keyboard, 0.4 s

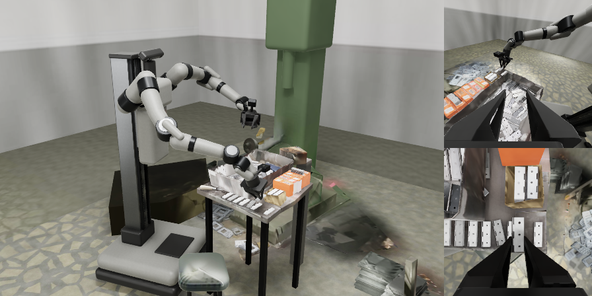R 158 774 1514, 30 89 34, 78 -2 -62, 22. L 130 573 1887, -21 24 -95, -98 -9 20, 37. Camera 832, 0 34 94, 100 0 0

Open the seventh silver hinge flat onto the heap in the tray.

R> a27 r54 w43 i13 q4 l8 x7 L> x1
